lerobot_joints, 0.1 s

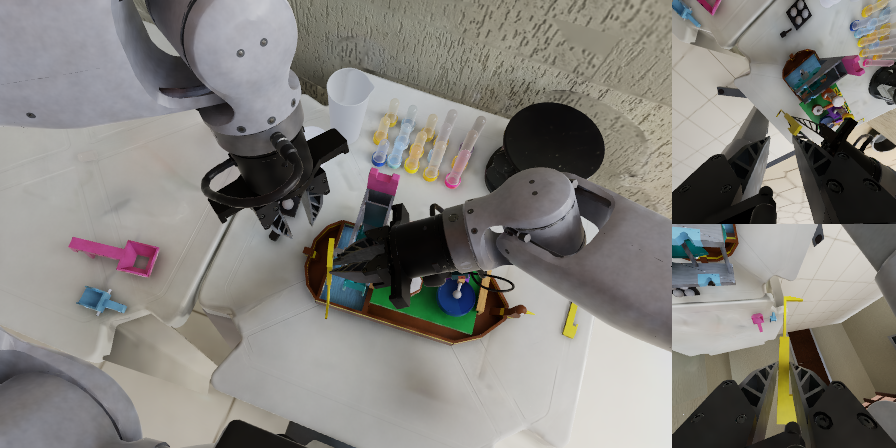R joints -1 -46 -19 -107 -105 -15 -46, 273 71 325, -36 80 -48, -93 -24 29, 11. L joints -40 -33 23 -119 140 -20 84, 270 113 424, -16 -21 -96, 79 -61 0, 26. Camera 100 12 897, 37 13 -92, 34 -94 0
{"right_j1.pos": -1.2, "right_j2.pos": -45.5, "right_j3.pos": -18.6, "right_j4.pos": -106.8, "right_j5.pos": -104.6, "right_j6.pos": -14.8, "right_j7.pos": -45.6, "right_grip.pos": 14, "left_j1.pos": -40.4, "left_j2.pos": -33.1, "left_j3.pos": 23.1, "left_j4.pos": -119.4, "left_j5.pos": 139.7, "left_j6.pos": -19.6, "left_j7.pos": 84.5, "left_grip.pos": 31}

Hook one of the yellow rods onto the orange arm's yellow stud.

{"right_j1.pos": -0.8, "right_j2.pos": -51.6, "right_j3.pos": -18.6, "right_j4.pos": -99.9, "right_j5.pos": -109.9, "right_j6.pos": -9.8, "right_j7.pos": -53.1, "right_grip.pos": 0, "left_j1.pos": -40.3, "left_j2.pos": -33.0, "left_j3.pos": 22.9, "left_j4.pos": -119.3, "left_j5.pos": 139.7, "left_j6.pos": -19.5, "left_j7.pos": 84.6, "left_grip.pos": 29}
